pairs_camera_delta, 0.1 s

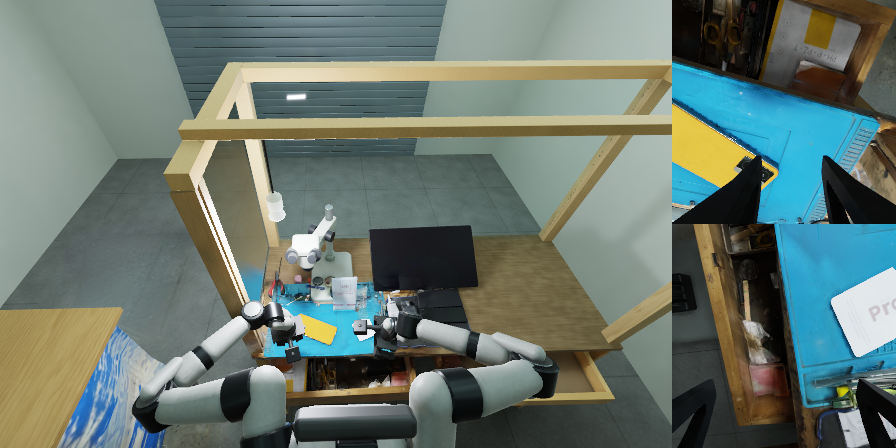R 138 399 1041, -25 66 71, 9 -72 69, 89. L -154 393 1048, 0 71 70, -95 22 -22, 38. Camera 1132, 0 -69 -72

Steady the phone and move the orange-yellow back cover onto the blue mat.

R: position x=-11 y=-1 z=+7 rotation rx=+0.5 ry=-0.8 rz=+2.9 | L: position x=-2 y=-12 z=+7 rotation rx=+1.2 ry=-2.3 rz=-2.2 grip=+1
